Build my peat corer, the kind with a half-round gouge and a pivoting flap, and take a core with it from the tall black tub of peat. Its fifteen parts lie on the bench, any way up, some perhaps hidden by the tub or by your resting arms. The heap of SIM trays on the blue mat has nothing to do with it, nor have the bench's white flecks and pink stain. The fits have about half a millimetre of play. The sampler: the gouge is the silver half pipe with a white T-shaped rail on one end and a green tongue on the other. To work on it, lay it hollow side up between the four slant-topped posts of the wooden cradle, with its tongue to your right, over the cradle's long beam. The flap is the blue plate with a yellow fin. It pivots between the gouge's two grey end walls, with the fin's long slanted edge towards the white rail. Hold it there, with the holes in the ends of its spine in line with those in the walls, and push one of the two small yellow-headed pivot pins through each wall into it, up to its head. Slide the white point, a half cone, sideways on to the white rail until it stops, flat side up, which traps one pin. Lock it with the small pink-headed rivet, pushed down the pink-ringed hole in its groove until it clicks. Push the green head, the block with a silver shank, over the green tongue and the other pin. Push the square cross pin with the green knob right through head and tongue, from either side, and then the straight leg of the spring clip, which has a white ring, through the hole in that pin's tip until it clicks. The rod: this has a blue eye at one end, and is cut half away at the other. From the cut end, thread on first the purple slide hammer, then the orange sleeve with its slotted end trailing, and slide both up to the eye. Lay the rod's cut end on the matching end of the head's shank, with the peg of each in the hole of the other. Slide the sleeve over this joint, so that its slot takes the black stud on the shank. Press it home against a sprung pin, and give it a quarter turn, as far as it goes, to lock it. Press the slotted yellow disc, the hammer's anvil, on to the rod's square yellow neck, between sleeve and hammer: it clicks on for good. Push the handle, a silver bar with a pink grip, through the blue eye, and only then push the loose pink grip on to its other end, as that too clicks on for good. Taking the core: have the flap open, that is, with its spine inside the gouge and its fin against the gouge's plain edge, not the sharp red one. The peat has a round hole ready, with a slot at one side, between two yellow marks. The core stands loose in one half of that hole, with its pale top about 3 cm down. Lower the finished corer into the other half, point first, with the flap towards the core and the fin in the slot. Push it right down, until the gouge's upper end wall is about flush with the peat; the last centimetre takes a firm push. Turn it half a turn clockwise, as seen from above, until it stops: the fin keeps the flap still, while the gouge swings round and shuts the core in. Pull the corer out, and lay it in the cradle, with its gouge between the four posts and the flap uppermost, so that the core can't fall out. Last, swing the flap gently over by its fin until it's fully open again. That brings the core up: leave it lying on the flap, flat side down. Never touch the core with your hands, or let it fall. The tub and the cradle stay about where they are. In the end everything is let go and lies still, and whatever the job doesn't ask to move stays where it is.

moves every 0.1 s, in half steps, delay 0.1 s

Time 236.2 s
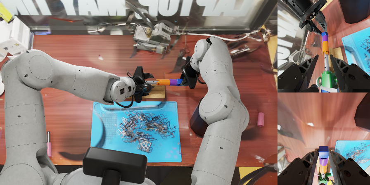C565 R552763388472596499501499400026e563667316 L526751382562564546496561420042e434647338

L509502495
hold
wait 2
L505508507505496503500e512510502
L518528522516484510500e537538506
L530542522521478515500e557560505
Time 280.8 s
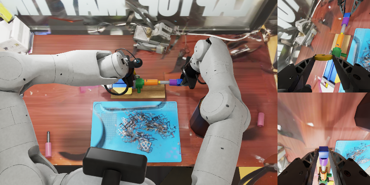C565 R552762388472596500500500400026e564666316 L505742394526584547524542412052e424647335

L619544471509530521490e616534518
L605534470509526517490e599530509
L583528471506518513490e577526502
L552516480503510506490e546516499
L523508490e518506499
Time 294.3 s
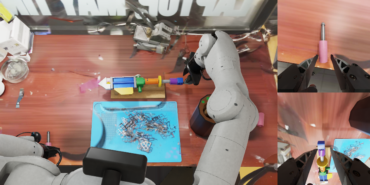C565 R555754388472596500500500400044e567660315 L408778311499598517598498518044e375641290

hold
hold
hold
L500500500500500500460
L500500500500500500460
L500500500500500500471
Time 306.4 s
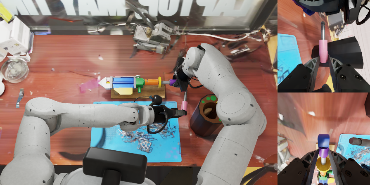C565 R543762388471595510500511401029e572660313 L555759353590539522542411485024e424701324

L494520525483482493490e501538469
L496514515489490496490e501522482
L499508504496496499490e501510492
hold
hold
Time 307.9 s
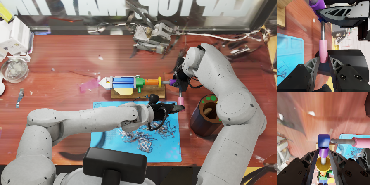C565 R543762388471595510500511401029e572660313 L554763358588538528541409496024e425708319

L501498508
L501498506
L501498508
L502496510
L501496508
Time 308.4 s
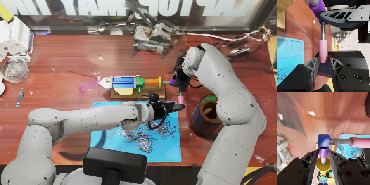C565 R543762388471595511500511401029e572660313 L554763359588538528541409496024e425708319

L500496510
L500496510
L500496512
L500500500
hold
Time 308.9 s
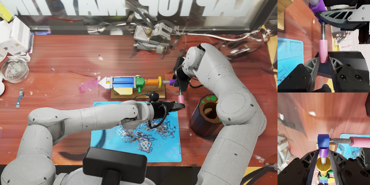C565 R543762388471595511500511401029e572660313 L554762360588538528540409496024e426707319

hold
hold
L498500502
L497498507
L497498509
L497498509
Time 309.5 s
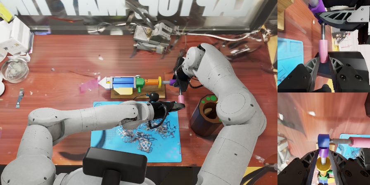C565 R543762388471595511500511401029e572660313 L554762360588538528540409496024e426707319

L499498508
L500498510
L498498512
L500498512
L500498512
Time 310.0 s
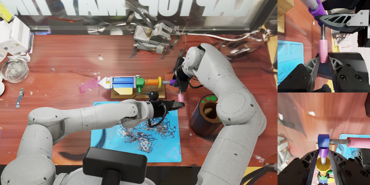C565 R543762388471595510500511401029e572660313 L554762361588538528540409496024e426707320

L500498512
L500498512
L500498512
L500498510
L500498510
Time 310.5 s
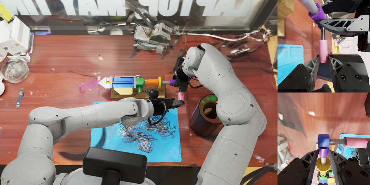C565 R543762388471595510500511401029e572660313 L554762363588538528540409496024e426707320

L500498512
L500498512
L500498512
L500498512
L500498510
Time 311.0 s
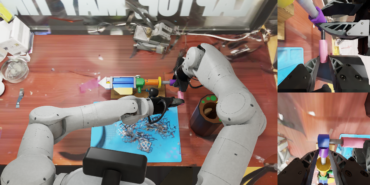C565 R543762388471595510500511401029e572660313 L554762365588538528540409496024e427707320

L500498510
L500498512
L500498512
L500498512
L500498512
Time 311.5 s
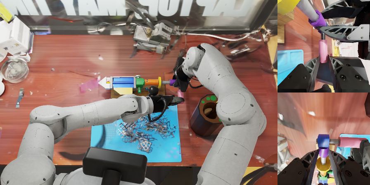C565 R543762388471595510500511401029e572660313 L554762367588538528540409496024e428706321

L500498510
L500498510
L500498512
L500498512
L500498512
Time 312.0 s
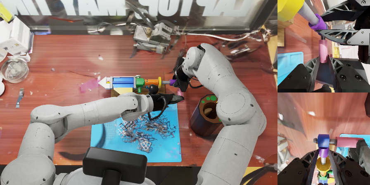C565 R543762388471595510500511401029e572660313 L554762369588538528540409496024e428706321

L500498512
L500498512
L502498510
L502498510
L500498510
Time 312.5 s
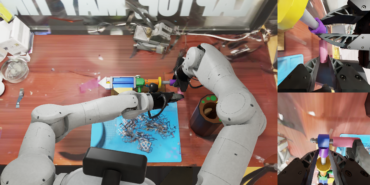C565 R543762388471595510500511401029e572660313 L554762371588538528540409496024e429706322

L500498510
L500498510
L500498510
L500498512
L500498512
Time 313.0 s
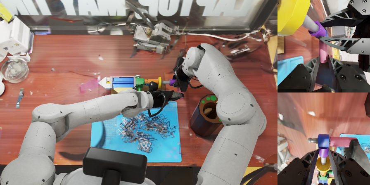C565 R543762388471595510500511401029e572660313 L554762372588538528540409496024e430705322

L501498508
L501498504
L501498504
L501498504
L499498504
L499498504
L501500504
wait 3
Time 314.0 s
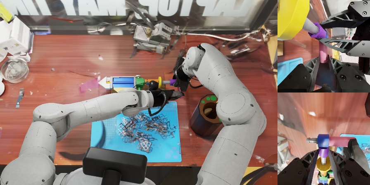C565 R543762388471595511500511401029e572660313 L554762373588538528540409496024e431705322

hold
R500502498500502500514
R500502498500502500510
R500500498500500500507
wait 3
R506484499
R510468498
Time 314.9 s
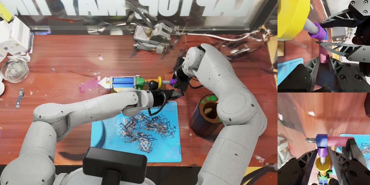C565 R544761387471595511499511401038e573659312 L554762373588538528541409496024e431705322

R514458498500500500507
R514458496500500500507
R508476497
R502492498
hold
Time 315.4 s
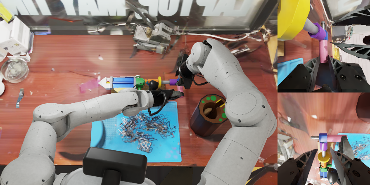C565 R546754387471595511499511401044e576655310 L554762373588538528541409496024e431705322

hold
hold
R512496510500510502500e502500500
R538480537503534506500e507498495
R573460564506560511500e517494489
R596448570508572515500e520492485
